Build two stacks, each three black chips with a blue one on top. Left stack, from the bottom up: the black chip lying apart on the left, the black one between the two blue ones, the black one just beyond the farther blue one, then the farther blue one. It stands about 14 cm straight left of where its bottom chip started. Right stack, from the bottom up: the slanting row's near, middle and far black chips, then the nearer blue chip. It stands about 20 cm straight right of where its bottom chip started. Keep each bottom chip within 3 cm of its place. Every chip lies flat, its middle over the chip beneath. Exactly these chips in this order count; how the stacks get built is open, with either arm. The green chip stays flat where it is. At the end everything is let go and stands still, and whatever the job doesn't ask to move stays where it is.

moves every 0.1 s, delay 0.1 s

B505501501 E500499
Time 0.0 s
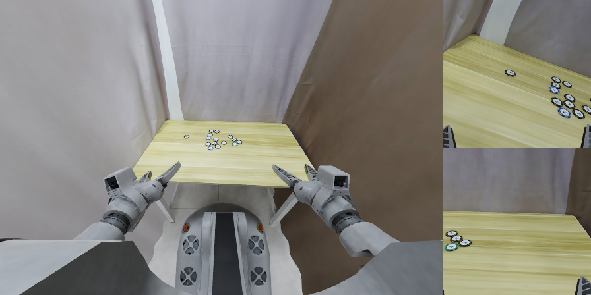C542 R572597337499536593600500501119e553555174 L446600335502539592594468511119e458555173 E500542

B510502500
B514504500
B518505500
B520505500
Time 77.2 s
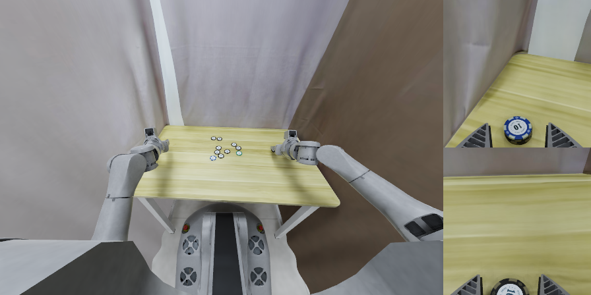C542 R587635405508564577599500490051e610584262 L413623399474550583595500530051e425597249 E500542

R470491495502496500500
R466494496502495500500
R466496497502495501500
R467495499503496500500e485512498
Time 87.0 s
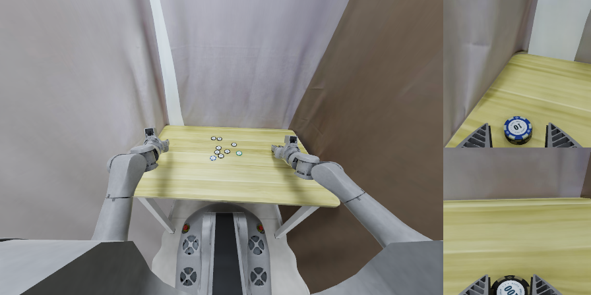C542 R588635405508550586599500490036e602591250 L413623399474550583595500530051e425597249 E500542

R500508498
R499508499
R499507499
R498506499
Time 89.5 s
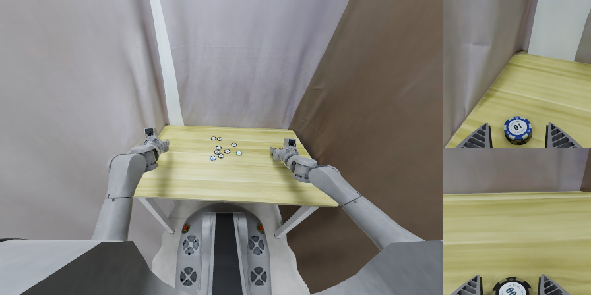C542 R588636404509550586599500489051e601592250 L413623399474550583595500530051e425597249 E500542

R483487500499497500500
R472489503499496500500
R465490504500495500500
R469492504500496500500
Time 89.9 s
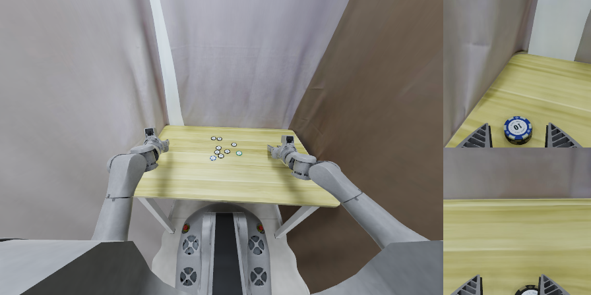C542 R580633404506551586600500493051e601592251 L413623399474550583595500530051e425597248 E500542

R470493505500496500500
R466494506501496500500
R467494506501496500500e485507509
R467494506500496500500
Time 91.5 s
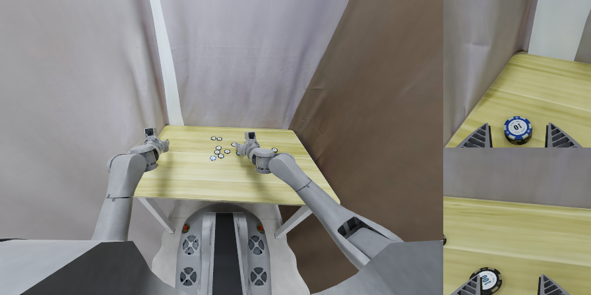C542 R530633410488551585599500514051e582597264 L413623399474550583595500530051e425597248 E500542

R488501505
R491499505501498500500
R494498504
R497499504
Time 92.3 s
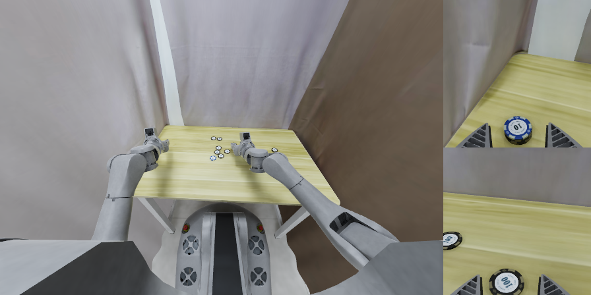C542 R525636411486551585599500517051e579597267 L413623399474550583595500530051e425597248 E500542

R497500504
R498499503
R499498502
R500497502
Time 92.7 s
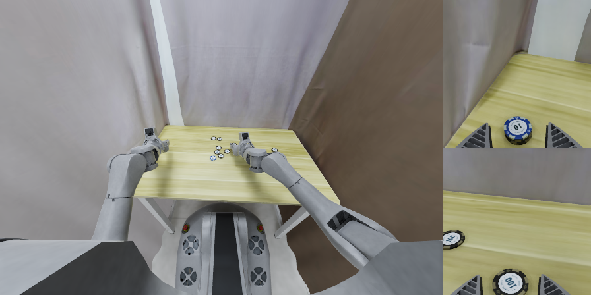C542 R524636412485551585599500517051e579597268 L413623399474550583595500530051e425597248 E500542

R500497502
R500498502
R500497502
R500498501
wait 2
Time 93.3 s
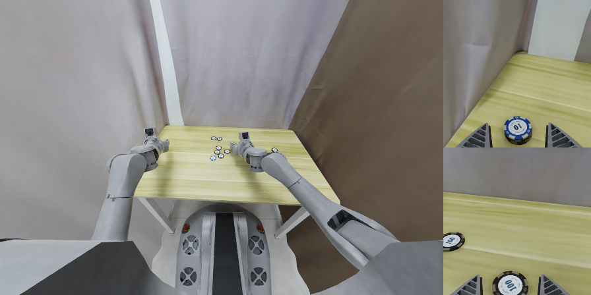C542 R524636412485551585599500517051e579597268 L413623399474550583595500530051e425597248 E500542

hold
R499500504
R499501508
R499501508
R499503507501499500500
R498505507
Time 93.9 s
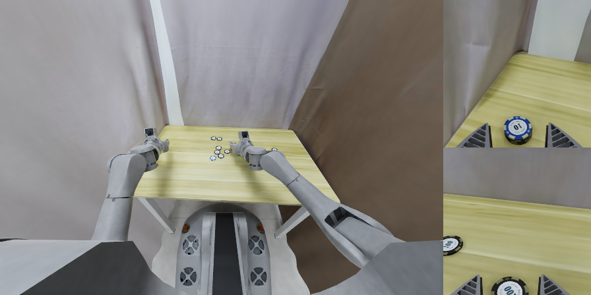C542 R523636415484550585598500518051e578597270 L413623399474550583595500530051e425597248 E500542

R501507506
R501503504
R500504502
R499505501
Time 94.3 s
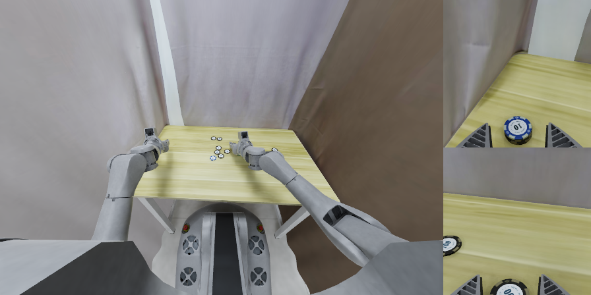C542 R523638417484550585598500518051e578597271 L413623399474550583595500530051e425597248 E500542

R500505501
R500504501
R500504501
R500504500
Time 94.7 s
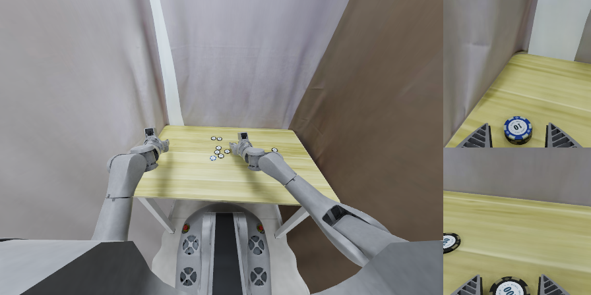C542 R523639417484550585598500518051e577597271 L413623399474550583595500530051e425597248 E500542

R500504500
R500503500
R500502499
R500502499
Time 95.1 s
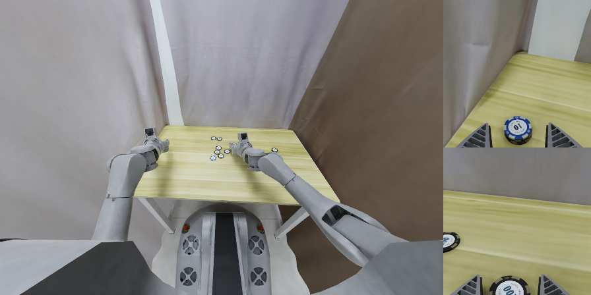C542 R523640417484550585598500518051e577597271 L413623399474550583595500530051e425597248 E500542

R500502499
R500502499
R500502499
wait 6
R500501499500500500477
R500501500500500500477
R501501500500500500489
R501501500499500500493
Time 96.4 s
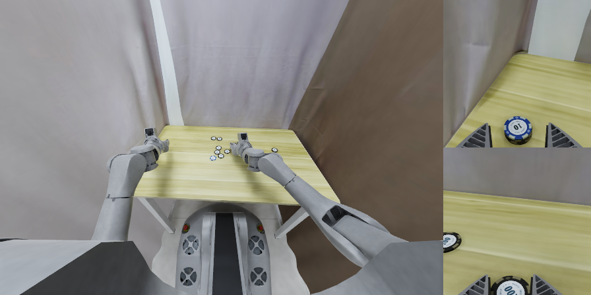C542 R523640417484549586598500518036e577597271 L413623399474550583595500530051e425597248 E500542

R501501500499500500493
R501501500499500500493
R501493500
R501484500
R501485501
R502489504
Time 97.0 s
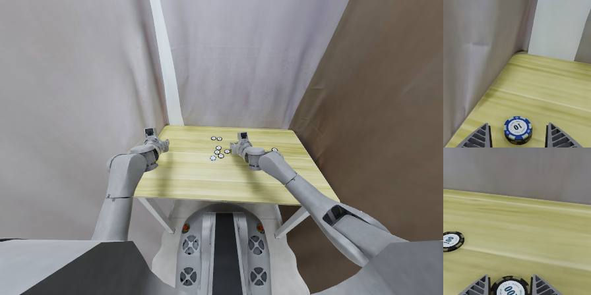C542 R522638416484551585598500519036e577597271 L413623399474550583595500530051e425597248 E500542

R502494503
R503494503
R503494504
R503495504
R501496502
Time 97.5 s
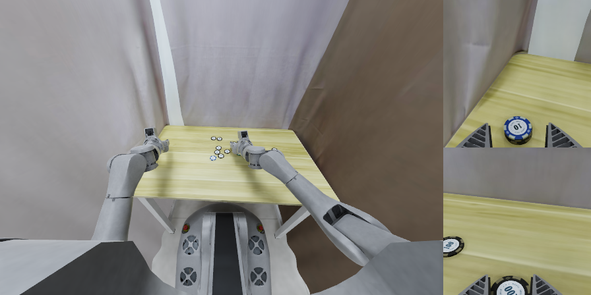C542 R522637416484550585598500519036e577596271 L413623399474550583595500530051e425597248 E500542

R501498501
hold
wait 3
R509496499500502500490
R518493497500503500490
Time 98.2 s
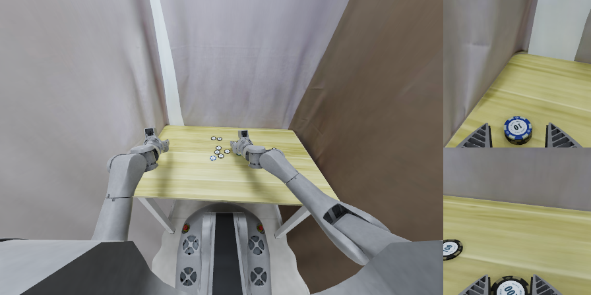C542 R523635417485550585598500518036e578596271 L413623399474550583595500530051e425597248 E500542

R527495492500504500490
R533498489500504500490
R527500490499503499490
R527501491499503499490
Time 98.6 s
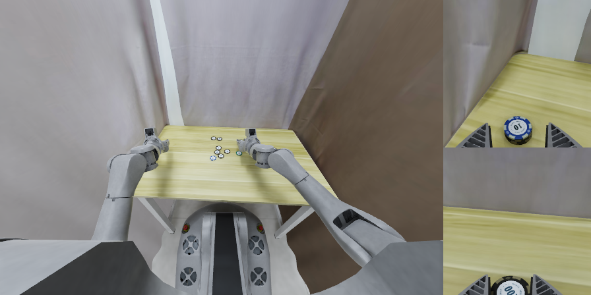C542 R536632415490549586599500512036e583596268 L413623399474550583595500530051e425597248 E500542

R531500491499504500490
R535501490499504500490
R534502489499504500490
R535503488499504499490e508501482
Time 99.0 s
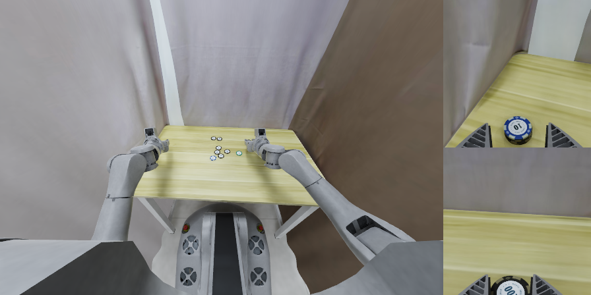C542 R549630413494549587600501506036e587596264 L413623399474550583595500530051e425597248 E500542

R534503489499504499490e506501483
R533505488499504500490
R535505489500504500490
R533505489500503500490
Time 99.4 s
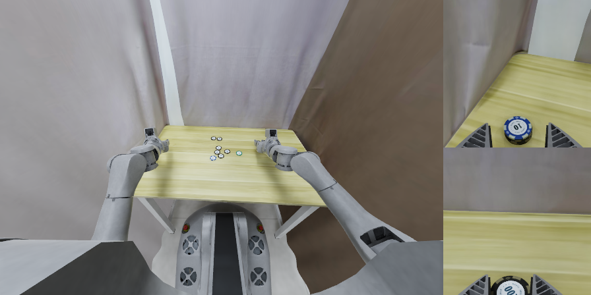C542 R562629411499550587600500501036e590596259 L413623399474550583595500530051e425597248 E500542

R533505490499503500490
R534506490499504500490
R532506490500504500490
R518506493
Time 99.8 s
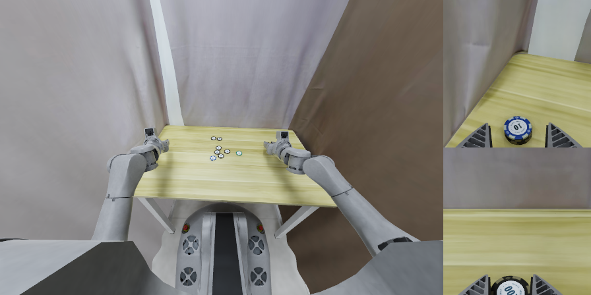C542 R576630408504550587600500495036e595594254 L413623399474550583595500530051e425597248 E500542

R515507494500502500490
R517507495500503500490
R518509494
R514508495499502500490
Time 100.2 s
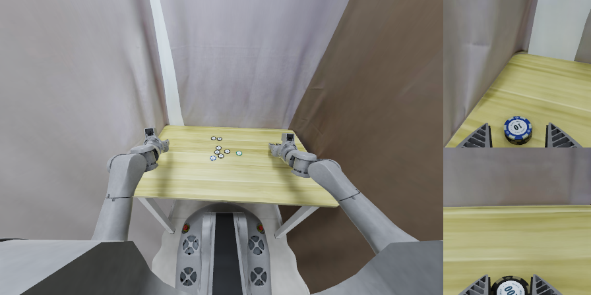C542 R584632406507549587600500492036e597594251 L413623399474550583595500530051e425597248 E500542

R511509497e495503495
R507509497e494503496
R505512496499502500490
R505509497
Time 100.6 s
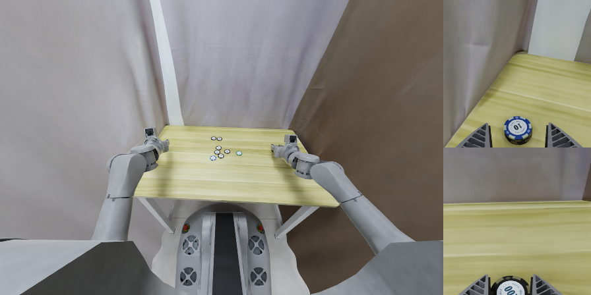C542 R587634405509550586599500490036e596594250 L413623399474550583595500530051e425597248 E500542

R502507499
R500508499
R499508498
R499507498
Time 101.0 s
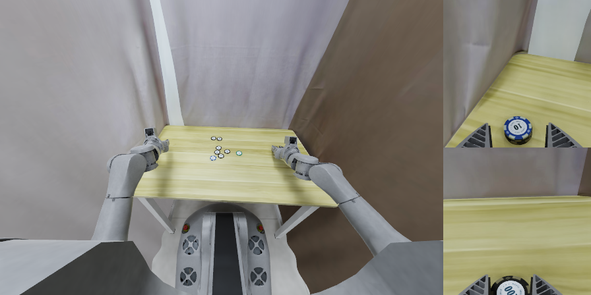C542 R588636405510550586599500489036e595595249 L413623399474550583595500530051e425597248 E500542

R498507498
R498506499
R498505499
R498503499
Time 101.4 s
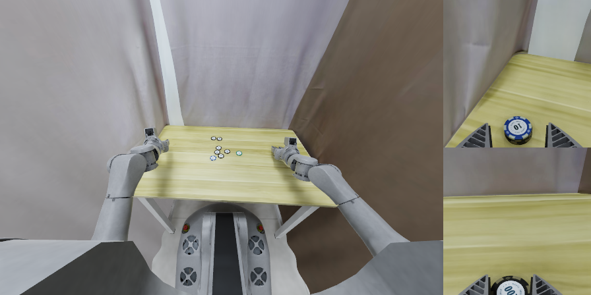C542 R588637405510550586599500489036e595595249 L413623399474550583595500530051e425597248 E500542

R498502499
R498502499
R498502499
R499502499
hold
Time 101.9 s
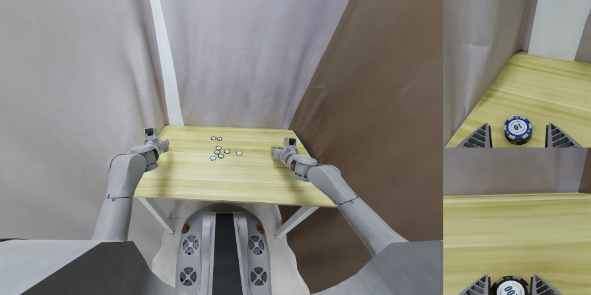C542 R588637405510550586599500489036e595595249 L413623399474550583595500530051e425597248 E500542

hold
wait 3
R500500500500500500514
R500500500500500500511
R500500500500500500508
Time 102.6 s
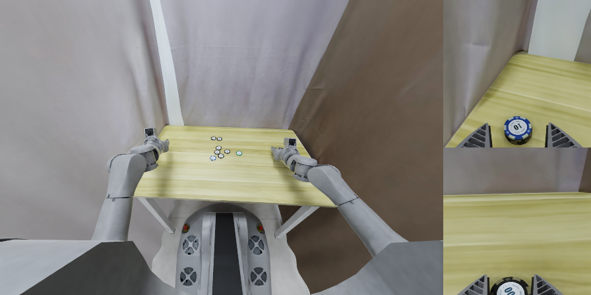C542 R588638405510550586599500489045e595595249 L413623399474550583595500530051e425597248 E500542

hold
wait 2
R501494499
R502488498
R492486496500495500500
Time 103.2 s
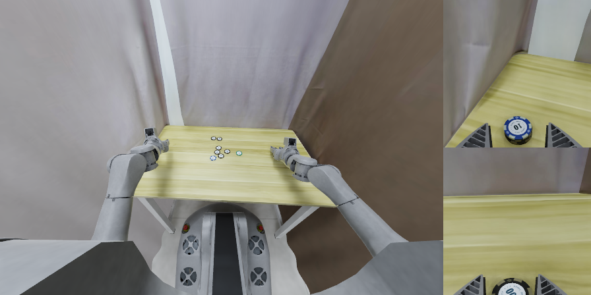C542 R588636405510550586599500489045e595595249 L413623399474550583595500530051e425597248 E500542

R480487494500490500500
R472491492500487500500
R468495491499487500500
R469496491499488500500
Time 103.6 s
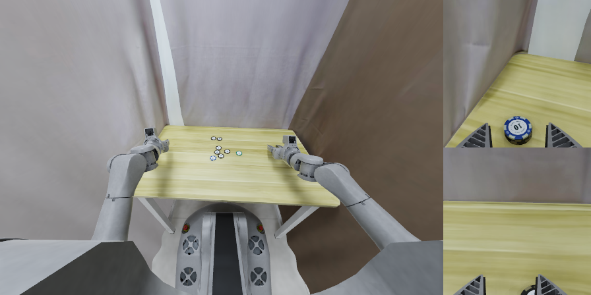C542 R579632403497549587600500503045e600592247 L413623399474550583595500530051e425597248 E500542

R467498491499488499500
R464500490499488499500
R464499490500488500500
R479498494500492500500
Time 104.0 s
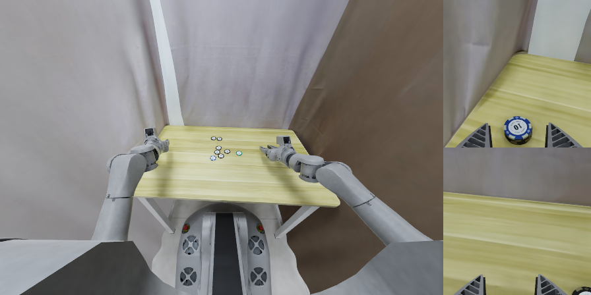C542 R563631398481550585598501522045e604590247 L413623399474550583595500530051e425597248 E500542

R479498495500493499500
R470499493500490499500e501499503
R464497493500488500500e501499504
R478498496500492500500
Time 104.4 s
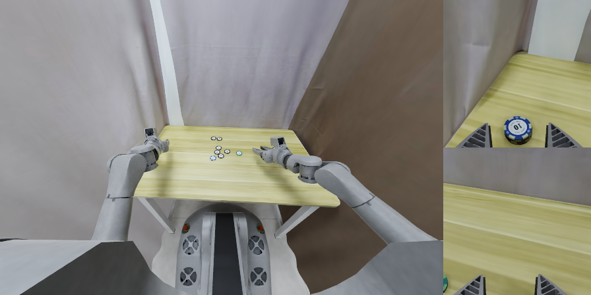C542 R554631395472550582595500532045e606589247 L413623399474550583595500530051e425597248 E500542

R479497497501492499500
R471498495501490499500
R466497494501489500500
R480496498501493500500
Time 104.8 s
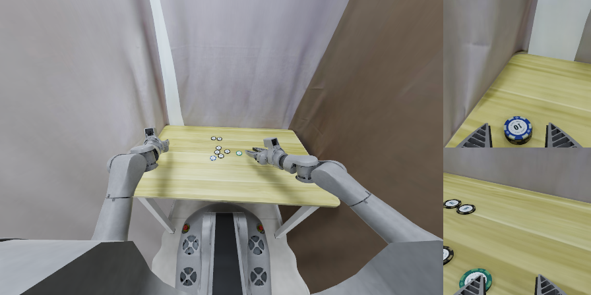C542 R542631392461550577589500545045e606588249 L413623399474550583595500530051e425597248 E500542

R480496499501493499500
R471498496500490499500
R466497496500488500500
R482496500501493499500
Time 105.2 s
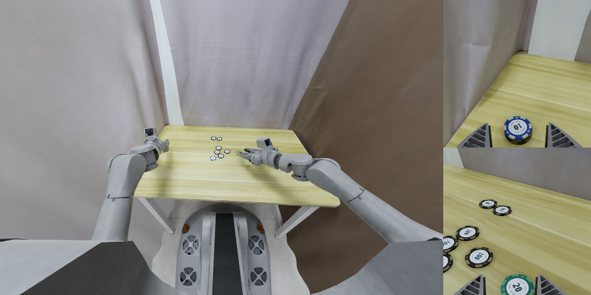C542 R528632388449551570581501558045e607588253 L413623399474550583595500530051e425597248 E500542

R481496500501493499500
R471499496501490500500
R467498497501488500500e493503516
R481496501501493500500
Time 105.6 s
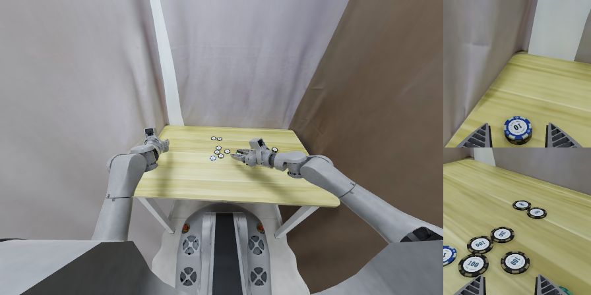C542 R518632386441550563573500569045e606588257 L413623399474550583595500530051e425597248 E500542

R479497500501493500500
R470502495500490500500
R467498498501490500500
R479495503501494500500
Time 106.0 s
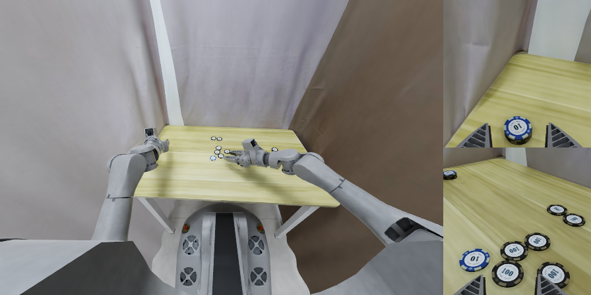C542 R508634383434551556565501576045e604589262 L413623399474550583595500530051e425597248 E500542

R483496503501494500500
R483499501501493500500
R483498502501493500500
R487497503501494500500
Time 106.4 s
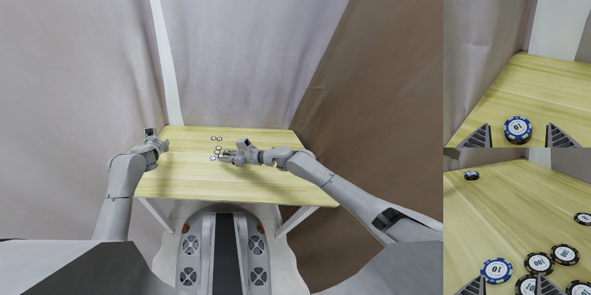C542 R500635382429551549557500582045e601589267 L413623399474550583595500530051e425597248 E500542

R490497503501496500500
R494497503
R495498503501498500500
R495500502501497500500
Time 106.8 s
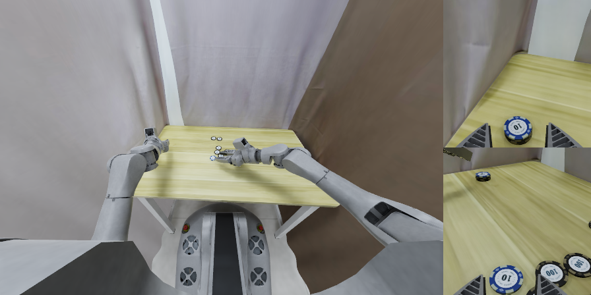C542 R496635382426551545552500585045e600589270 L413623399474550583595500530051e425597248 E500542

R495500503
R495499503500498500500
R495499503500498500500
R495499504501498500500
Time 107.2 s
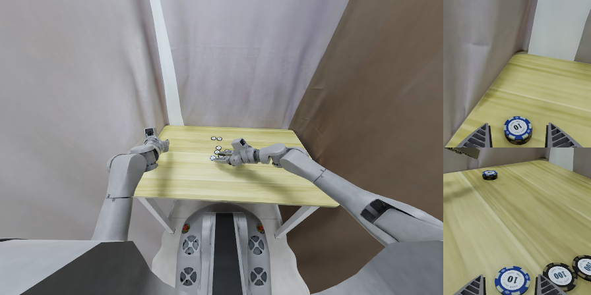C542 R494636382425551542549500587045e599589272 L413623399474550583595500530051e425597248 E500542

R496499503
R499498503
R500497502
R500498502
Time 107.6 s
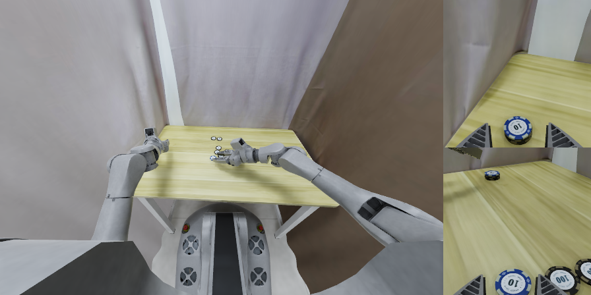C542 R493636382424550542548500588045e598589273 L413623399474550583595500530051e425597248 E500542

R500498502
R500498502
R500498501
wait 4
R497501503
R494501505499499500500
R494502505
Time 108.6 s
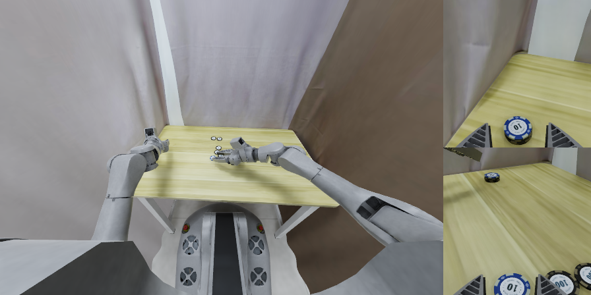C542 R492636383424550541548500588045e597589274 L413623399474550583595500530051e425597248 E500542

R495503505
R494506504500499501500
R494506503
R496502502
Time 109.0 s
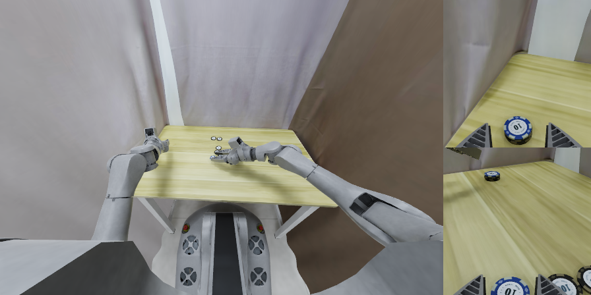C542 R490638385423550540547500588045e595589276 L413623399474550583595500530051e425597248 E500542

R497502501
R498504501
R498505500
R499504499
